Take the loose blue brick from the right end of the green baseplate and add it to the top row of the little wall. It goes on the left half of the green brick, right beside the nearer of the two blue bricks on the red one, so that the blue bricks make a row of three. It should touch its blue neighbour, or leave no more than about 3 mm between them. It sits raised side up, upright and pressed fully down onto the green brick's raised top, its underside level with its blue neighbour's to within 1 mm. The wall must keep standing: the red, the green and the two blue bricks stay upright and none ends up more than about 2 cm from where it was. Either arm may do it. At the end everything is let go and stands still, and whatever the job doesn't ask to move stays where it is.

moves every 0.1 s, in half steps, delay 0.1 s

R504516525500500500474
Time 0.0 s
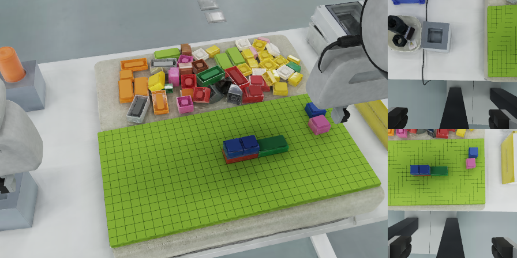C552 R557598333500600502598500521079e580514219 L433602306499600498598502521079e457513195

R509530550500500500474
R511546574500500500490
R517558590498498500510
R518564594
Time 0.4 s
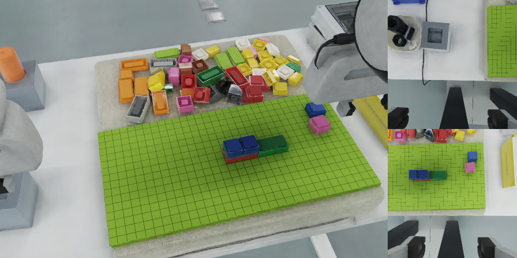C552 R557600338499600503598500520052e579512225 L433602306499600498598502521078e457513195

R520566596494496497500
R520566596494496497500
R520564594496496497500
R520564594496496497500
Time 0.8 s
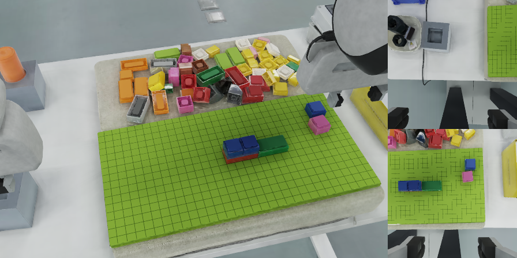C552 R559608350498600502598501519052e576508241 L433602306499600498598502521078e457513195

R520566594498496498500
R518566592498494498500
R516570592
R517574590
